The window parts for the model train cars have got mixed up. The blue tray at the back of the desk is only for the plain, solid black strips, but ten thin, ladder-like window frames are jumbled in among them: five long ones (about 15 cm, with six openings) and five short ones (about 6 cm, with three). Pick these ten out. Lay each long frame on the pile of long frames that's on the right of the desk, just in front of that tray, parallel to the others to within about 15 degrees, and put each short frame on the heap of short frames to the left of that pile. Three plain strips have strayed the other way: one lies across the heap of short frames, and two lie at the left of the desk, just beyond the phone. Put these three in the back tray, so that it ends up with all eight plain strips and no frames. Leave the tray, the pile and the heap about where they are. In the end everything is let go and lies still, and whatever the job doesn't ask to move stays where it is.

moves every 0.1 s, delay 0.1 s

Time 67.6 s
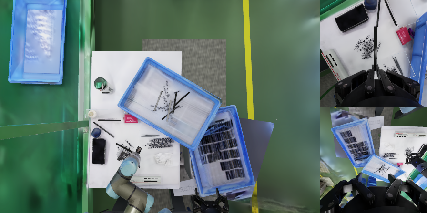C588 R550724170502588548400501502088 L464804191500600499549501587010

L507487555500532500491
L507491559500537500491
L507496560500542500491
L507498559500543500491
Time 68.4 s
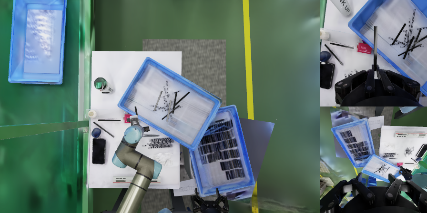C588 R550724170502588548400501502088 L469798231500600500599500511010

L508503560499540500491
L508504559500537500491
L506505552500529500491
L505506546500522500491
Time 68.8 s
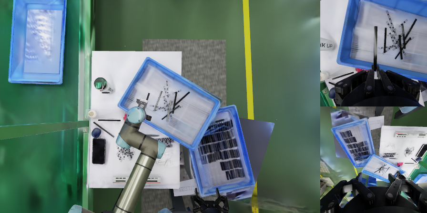C588 R550724170502588548400501502088 L472799252500600500593500463010

L503507532500512500491
L502507523499507500491
L500506510
L500503505
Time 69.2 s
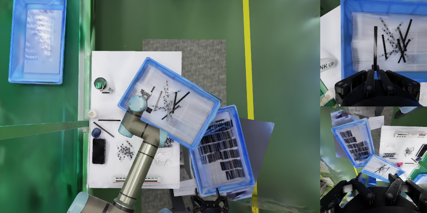C588 R550724170502588548400501502088 L474800264500600500586500448010

L500502500
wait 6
L495505503
L490510505
L488528507
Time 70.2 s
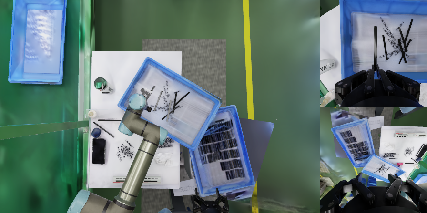C588 R550724170502588548400501502088 L473802265500600499585499448010

L489542507
L493551504
L496547502
L499535500
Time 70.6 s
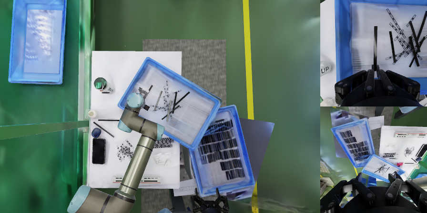C588 R550724170502588548400501502088 L469816267500600499585499448010

L500525500
L500511500
L500505500
hold
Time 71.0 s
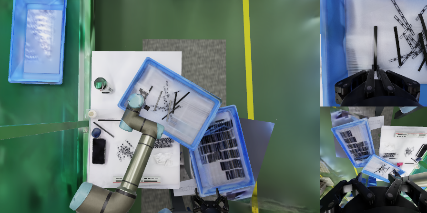C588 R550724170502588548400501502088 L469824267500600499585499448010

hold
L500500500501500501514
L500500500501500501513
L500491499501500500513
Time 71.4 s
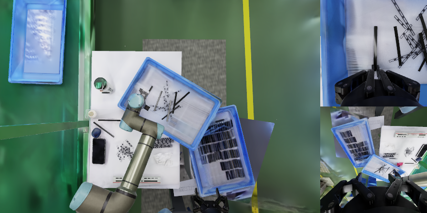C588 R550724170502588548400501502088 L469824267500600500585500448014

L501479500
L497460496500492500500
L493448493500485500500
L482442481500475500500
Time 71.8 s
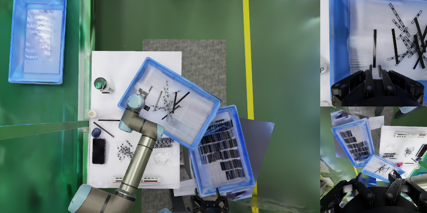C588 R550724170502588548400501502088 L469816266500600499588500452023

L474446472501471500500
L464459460500465500500
L460469456500463500500
L457482453500462500500
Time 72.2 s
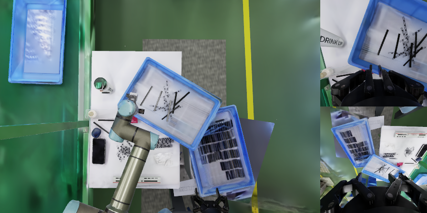C588 R550724170502588548400501502088 L459799255500600499599500488023

L457487453501461501500
L457496452501461501500
L456500452501461500500
L456508452501462500500
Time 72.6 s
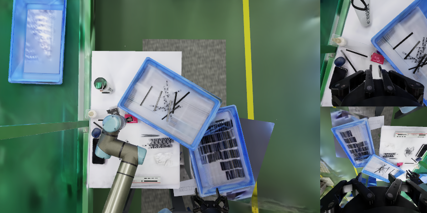C588 R550724170502588548400501502088 L444796238500600500593500535023

L456512452500463500500
L460526456500467500500
L464535461500470500500
L476543473501478500500
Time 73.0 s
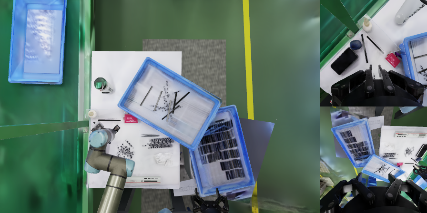C588 R550724170502588548400501502088 L429802222500600500569500572023

L484543483501485500500
L494535494501494500500
L496527496
L499513499
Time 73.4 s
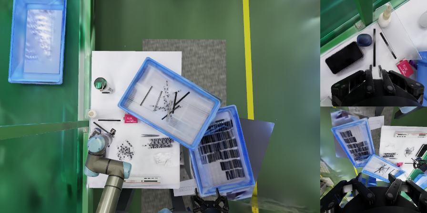C588 R550724170502588548400501502088 L424816216500600501556499583023

L499506499
hold
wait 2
L500506500499500500495
L500511500499500500495
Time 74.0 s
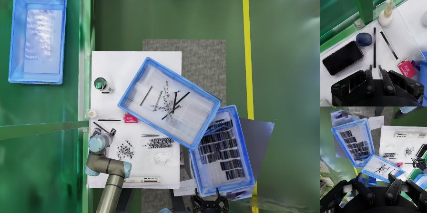C588 R550724170502588548400501502088 L423818216500600500556500583022

L500515500
L500515500
L500514499
L500511499
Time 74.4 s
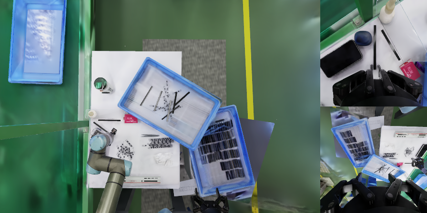C588 R550724170502588548400501502088 L423823216500600500556500583017

L500507500
L500504500
hold
hold
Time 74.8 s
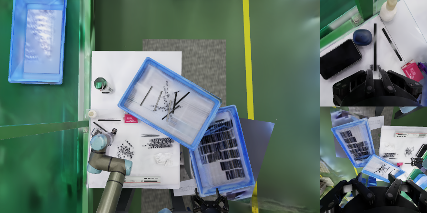C588 R550724170502588548400501502088 L423826216500600500556500583017

hold
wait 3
L500500500500500500483
L500500500500500500483
L500500500500500500484
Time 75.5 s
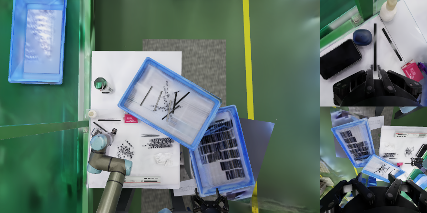C588 R550724170502588548400501502088 L423826216500600500556500583013

L500500500500500500492
L500495500500500500492
L500489500500500500492
L502475501
L504464503
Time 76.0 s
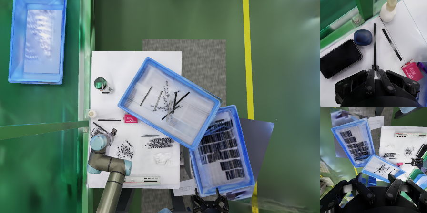C588 R550724170502588548400501502088 L423824215500600499556501583009

L510459506
L515460508
L515471508
L511479506
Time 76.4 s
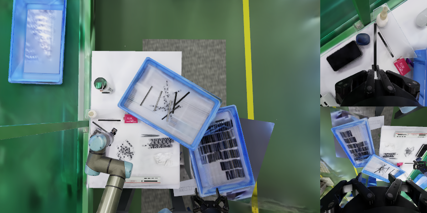C588 R550724170502588548400501502088 L427811217500600499556501583009

L505491503
L503494502
L501498501
L501498501
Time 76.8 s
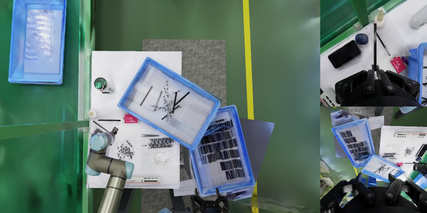C588 R550724170502588548400501502088 L429807218500600499556500583009

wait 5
L502492502501502501492
L503483504501505501492
L514474517501515502492
L524471528501522502492
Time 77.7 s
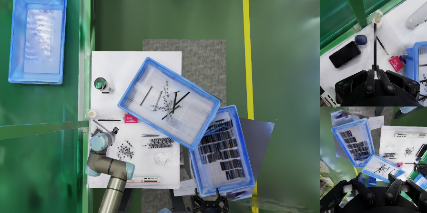C588 R550724170502588548400501502088 L430803220499600500559500581009

L537477541503532503492
L541486545503536503492
L543496548504541503492
L542499548504542502492
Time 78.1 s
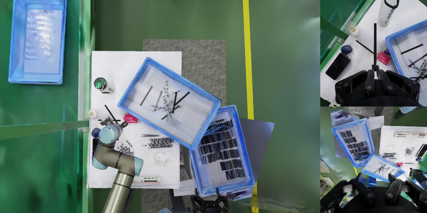C588 R550724170502588548400501502088 L443795234497600505585500552009

L541505546504543502492
L542507547504543501492
L542518546505542501492
L541525545505542500492
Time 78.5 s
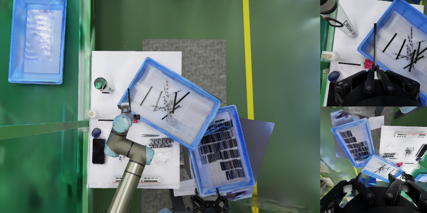C588 R550724170502588548400501502088 L458796251500599511600500501009

L535541538504538499492
L529550532503535499492
L518556520502524499492
L509553512502516500492
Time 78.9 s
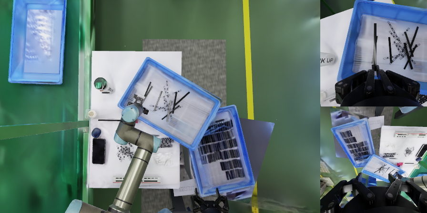C588 R550724170502588548400501502088 L470809264507599515590500456009

L503541504500506500492
L500532501
L499516500
L499508500
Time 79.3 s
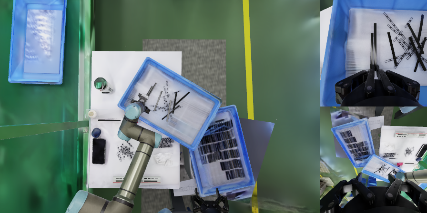C588 R550724170502588548400501502088 L472822266509598515585500448009

L498503499
L498503499
L499503499
hold
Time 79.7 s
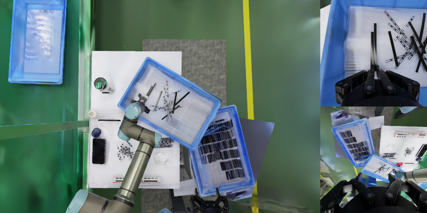C588 R550724170502588548400501502088 L472823266509598515585500448009

hold
hold
hold
L500500500500500500514
L500500500500500500514
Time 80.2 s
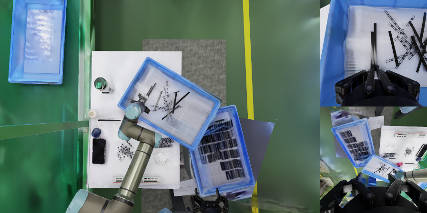C588 R550724170502588548400501502088 L472824266509598515585500448009

L500491500500500500514
L500483500500500500505
L495462498500505500500
L491447498500510500500
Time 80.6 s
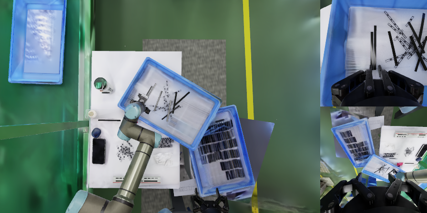C588 R550724170502588548400501502088 L471821266509599514585500448022

L477440492498516501500
L466444488498519502500
L450456480497523503500
L443465477498526503500
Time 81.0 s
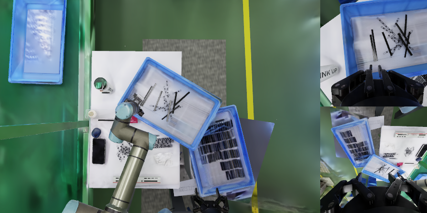C588 R550724170502588548400501502088 L463802262509599510573500432022

L436481474497528504500
L435488474498529504500
L434499474498529504500
L434503474498528504500
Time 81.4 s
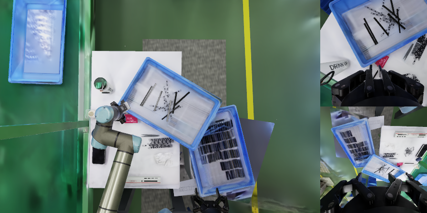C588 R550724170502588548400501502088 L441796253507600504546500411022

L437517476499527504500
L440526477499525504500
L452541481500522504500
L462548485500519504500
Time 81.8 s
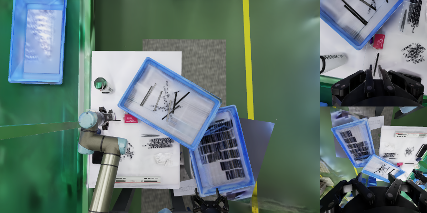C588 R550724170502588548400501502088 L419804245503600500514500401022

L478551492500513502500
L487548495500508501500
L495535499
L498526499
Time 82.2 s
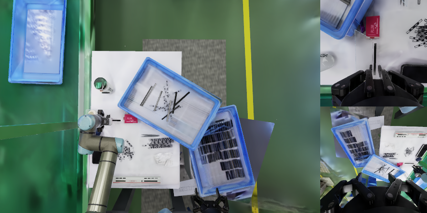C588 R550724170502588548400501502088 L411821242500600500499500400022

L498511500
L499505499
hold
hold
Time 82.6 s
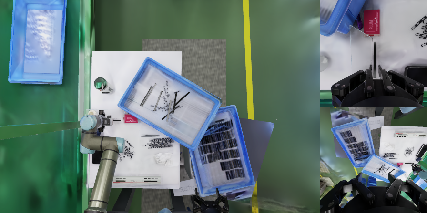C588 R550724170502588548400501502088 L410826241500600500498500400022

hold
L499504501500500500493
L499508501500500500493
L500513500500500500494
L500515500
L500513500
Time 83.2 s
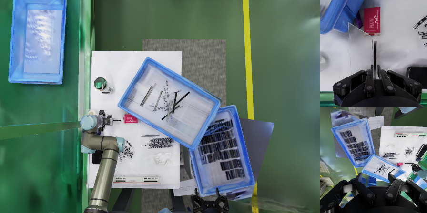C588 R550724170502588548400501502088 L410828241500600500498500400015

L500510500
L500506499
L500505500
L500502500
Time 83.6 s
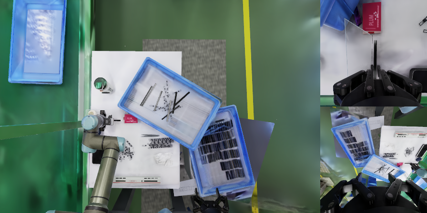C588 R550724170502588548400501502088 L410832241500600500498500400015

hold
hold
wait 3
L500501500500500500489
L500501500500500500489
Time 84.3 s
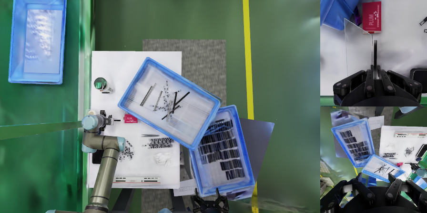C588 R550724170502588548400501502088 L410832241500600500498500400015

L500501500500500500490
hold
L500495499
L500490499
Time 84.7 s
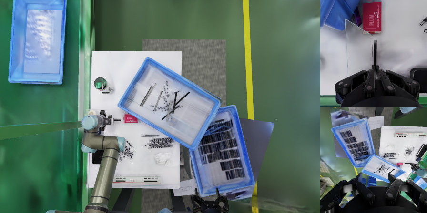C588 R550724170502588548400501502088 L410832242500600501498501400008

L502475499
L505463502
L511457504
L516460505
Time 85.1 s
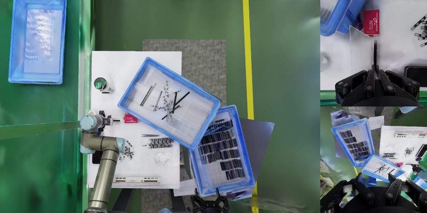C588 R550724170502588548400501502088 L411824241500600500498500400008

L516469505
L513478504
L506489502
L503494501
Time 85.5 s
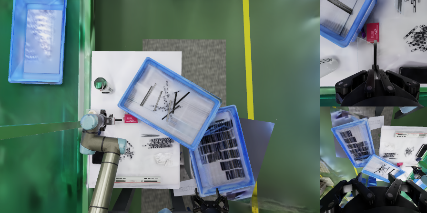C588 R550724170502588548400501502088 L416814242500600500498500400008

L500497501
L501497501
L501497501
L500497501
L500498501
hold
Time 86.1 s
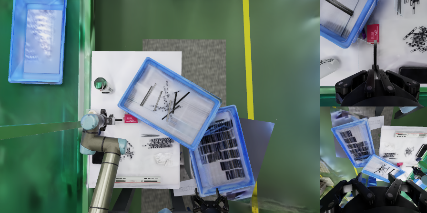C588 R550724170502588548400501502088 L416813243500600500498500400008

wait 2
L501491500500499500492
L502482501500497500492
L513466507500493500492
L524458512500490500492
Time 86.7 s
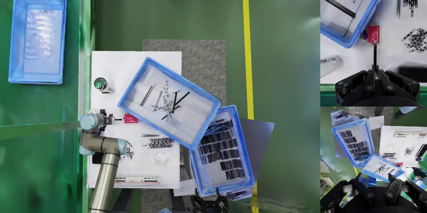C588 R550724170502588548400501502088 L417809243500600500501500400008

L543460522500485500492
L555469527500482500492
L566484533500478500492
L568494533499477500492
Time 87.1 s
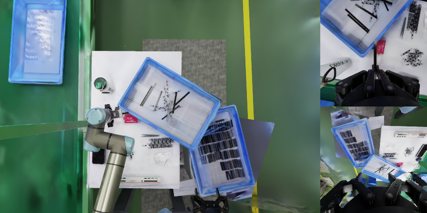C588 R550724170502588548400501502088 L432795251500600501520501402008

L568502534499476500492
L568503535499476500492
L565514533500477500492
L562523531500478500492
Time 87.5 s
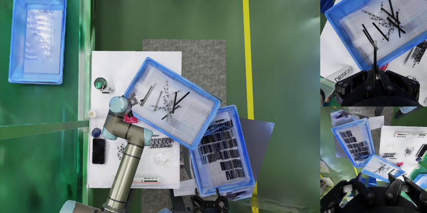C588 R550724170502588548400501502088 L456794264500600500548500412008

L544544521499482500492
L529555514499485500492
L511561505499490500492
L505556501500493501492
